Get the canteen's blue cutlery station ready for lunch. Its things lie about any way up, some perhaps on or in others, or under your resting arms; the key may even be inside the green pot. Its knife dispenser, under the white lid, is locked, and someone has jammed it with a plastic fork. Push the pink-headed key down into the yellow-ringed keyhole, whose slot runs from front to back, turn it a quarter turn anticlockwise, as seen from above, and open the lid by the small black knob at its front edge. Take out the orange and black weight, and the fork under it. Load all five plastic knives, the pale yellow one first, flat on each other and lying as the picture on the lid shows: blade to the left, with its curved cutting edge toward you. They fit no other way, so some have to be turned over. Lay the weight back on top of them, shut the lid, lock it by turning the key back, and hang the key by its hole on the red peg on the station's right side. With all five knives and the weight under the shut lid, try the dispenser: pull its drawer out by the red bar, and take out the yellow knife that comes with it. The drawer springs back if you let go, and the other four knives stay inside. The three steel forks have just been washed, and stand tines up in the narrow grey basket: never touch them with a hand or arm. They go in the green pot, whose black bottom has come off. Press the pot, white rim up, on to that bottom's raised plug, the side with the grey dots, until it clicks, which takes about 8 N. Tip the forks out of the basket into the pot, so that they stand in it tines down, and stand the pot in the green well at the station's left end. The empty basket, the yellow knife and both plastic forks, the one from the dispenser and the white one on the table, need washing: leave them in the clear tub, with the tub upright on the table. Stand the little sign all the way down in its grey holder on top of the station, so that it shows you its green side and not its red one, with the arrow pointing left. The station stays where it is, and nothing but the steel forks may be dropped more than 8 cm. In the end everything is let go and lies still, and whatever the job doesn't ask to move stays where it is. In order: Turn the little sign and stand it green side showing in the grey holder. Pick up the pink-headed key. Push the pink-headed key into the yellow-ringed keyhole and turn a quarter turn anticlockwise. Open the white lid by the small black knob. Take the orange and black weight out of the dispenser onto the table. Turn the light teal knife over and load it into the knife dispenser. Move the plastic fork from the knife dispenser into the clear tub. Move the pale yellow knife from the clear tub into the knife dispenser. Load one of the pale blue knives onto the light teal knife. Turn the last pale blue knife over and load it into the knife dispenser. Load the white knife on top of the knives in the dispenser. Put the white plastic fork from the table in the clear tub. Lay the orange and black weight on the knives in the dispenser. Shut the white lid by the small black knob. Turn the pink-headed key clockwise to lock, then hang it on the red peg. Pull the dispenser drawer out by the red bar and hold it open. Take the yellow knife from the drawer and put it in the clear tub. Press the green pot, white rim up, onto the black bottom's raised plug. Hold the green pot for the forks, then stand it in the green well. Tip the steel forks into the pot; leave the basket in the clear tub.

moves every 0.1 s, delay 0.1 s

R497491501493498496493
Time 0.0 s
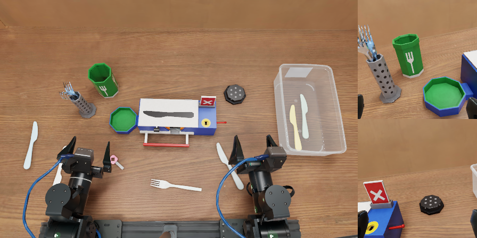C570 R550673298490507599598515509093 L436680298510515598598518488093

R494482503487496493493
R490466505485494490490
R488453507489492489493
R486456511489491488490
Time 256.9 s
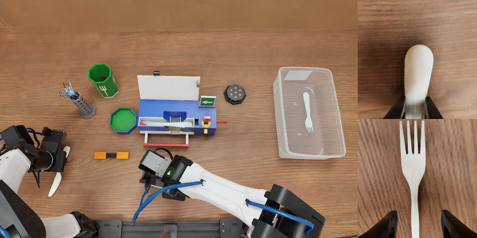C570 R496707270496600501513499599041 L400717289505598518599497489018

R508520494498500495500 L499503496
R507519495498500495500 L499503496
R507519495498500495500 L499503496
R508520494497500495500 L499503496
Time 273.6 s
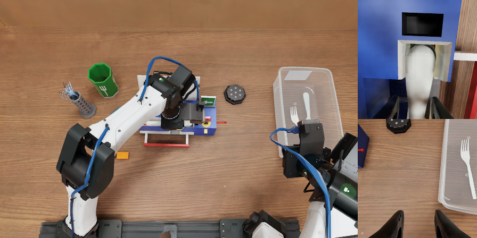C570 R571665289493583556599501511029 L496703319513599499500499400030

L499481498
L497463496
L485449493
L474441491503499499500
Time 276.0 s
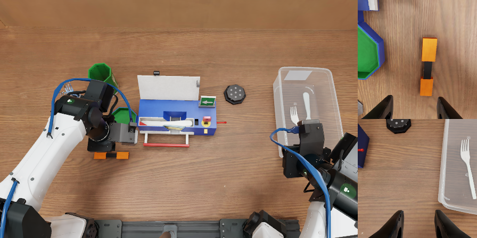C570 R571665289493583556599501511029 L445692298501600498502498400040

L487512487
L492511490
L495511493
L496512492
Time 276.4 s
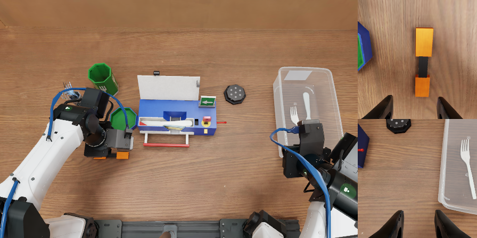C570 R571665289493583556599501511029 L441698296500600498501498400040

L496511492
L497511491
L497511492
L497511492
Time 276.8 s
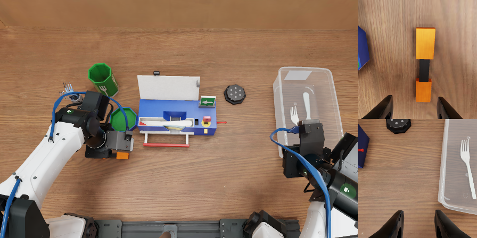C570 R571665289493583556599501511029 L441701296500600499500499400040

L497511492
L496510491
L497508491
L497506491
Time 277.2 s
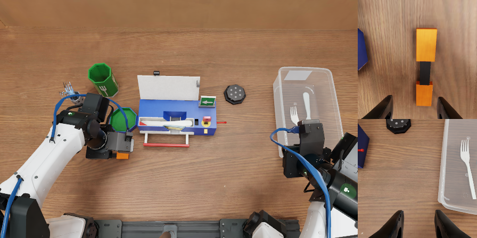C570 R571665289493583556599501511029 L440703296500600500500500400040

L498506491
L498506491
L498505492
L498503494
L499500497
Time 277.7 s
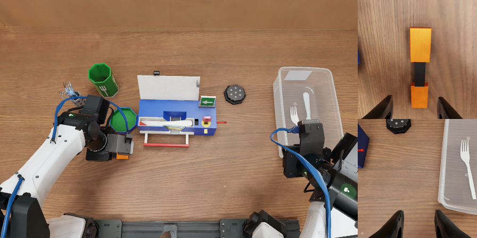C570 R571665289493583556599501511029 L440704294500600498500498400040

L499499498
hold
hold
L500498501
hold
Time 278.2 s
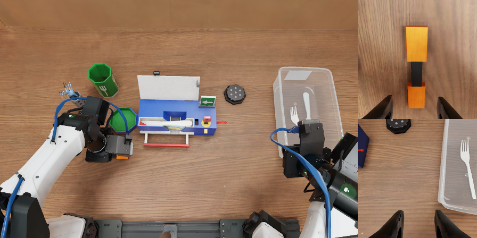C570 R571665289493583556599501511029 L440705293500600497500497400040

hold
hold
L500511500
L499520500
L499520497
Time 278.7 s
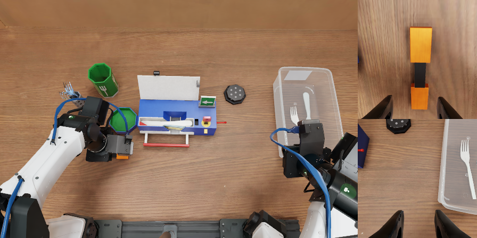C570 R571665289493583556599501511029 L440706294500600500500500400040

L499520495
L499521496497499501500
L499522495496499501500
L499519495496499501500
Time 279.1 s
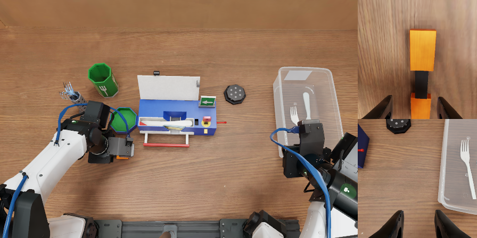C570 R571665289493583556599501511029 L440711294500600502500502400040

L499516496496499500500
L499515496497499500500
L500515496497500500500
L501516495496500500500
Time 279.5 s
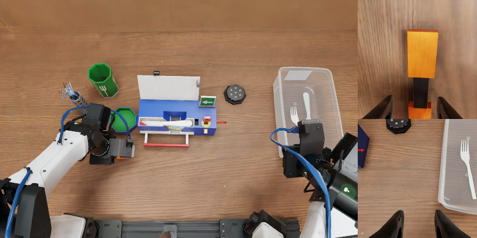C570 R571665289493583556599501511029 L439714294500600502501502400040

L501515495496500500500
L501512495496500500500
L501509496496500500500
L501508497497500500500
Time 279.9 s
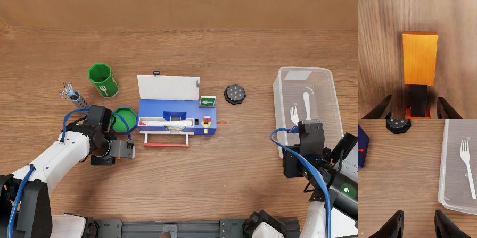C570 R571665289493583556599501511029 L439716294500600501501501400040

L501507497497500500500
L501507497497500500500
L501507496497500500500
L501505497
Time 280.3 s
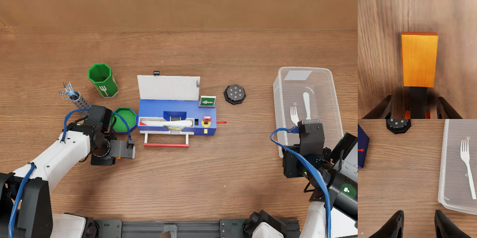C570 R571665289493583556599501511029 L439717294500600501501501400040

L501503498
L501502499
L501502499
L501502499
L501502499
L501502499
L501502499
L501502499
L501502499
L501502499
L501502499499500500495
L501502499499500500495
L501502499499500500490
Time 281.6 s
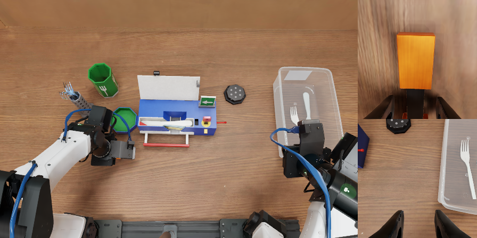C570 R571665289493583556599501511029 L439718293500600499501499400037

L501502500499500500490
L501502501500500500490
L501502502500500500490
L501502503501500500490
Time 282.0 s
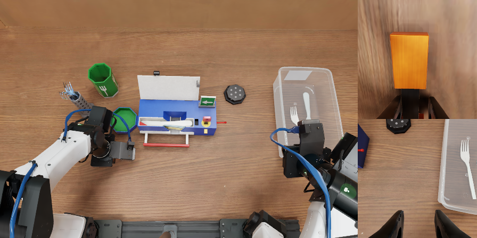C570 R571665289493583556599501511029 L439718292500600498501498400023

L501502502500500500490
L501502501500500500492
L501502500500500500493
L501502500500500500495
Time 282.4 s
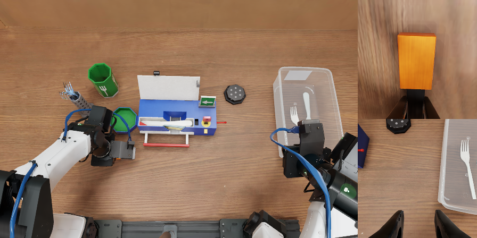C570 R571665289493583556599501511029 L439718293500600499501499400014

L501502500499500500495
L501487501500500500505
L501473502
L509458510504500500500
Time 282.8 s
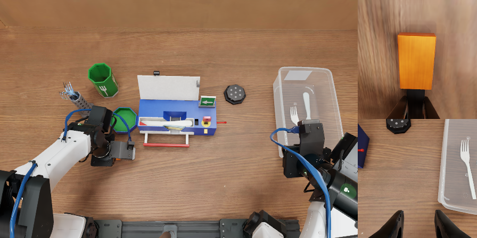C570 R571665289493583556599501511029 L439717291500600496501496400014

L518445526511500499500
L531441534516500499500
L539442535516499499500
L540451531514498499500
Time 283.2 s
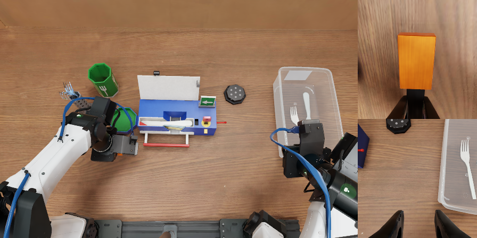C570 R571665289493583556599501511029 L445705295499600499498499400014

L537458529513497498500
L534466526512496499500
L535472524510496499500
L536475524510496500500
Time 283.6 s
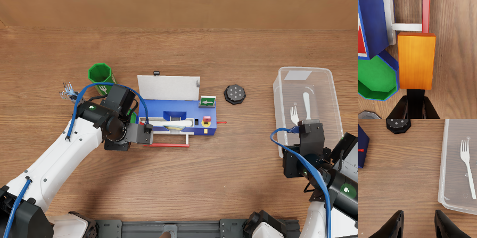C570 R571665289493583556599501511029 L457694304501599511496511401014

L537475525510497500500
L537476525510497500500
L537476526511497499500
L537477525511497499500
